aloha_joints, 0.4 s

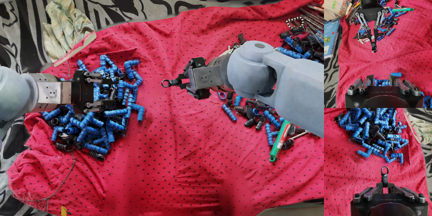R joints 33 59 -83 81 38 -20 -31, 611 -18 107, 31 41 -86, 91 12 39, 11. L joints -1 -36 34 -87 -16 7 55, 573 132 153, 28 -62 -73, -91 6 -40, 36. Camera 179 44 1107, 34 -2 -94, -5 -100 0
[-0.017, -0.627, 0.602, -1.519, -0.283, 0.125, 0.963, 0.34, 0.580, 1.033, -1.447, 1.412, 0.658, -0.352, -0.547, 0.11]

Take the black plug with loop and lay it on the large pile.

[-0.006, -0.669, 0.606, -1.542, -0.260, 0.138, 0.907, 0.34, 0.544, 1.009, -1.387, 1.554, 0.718, -0.507, -0.365, 0.00]
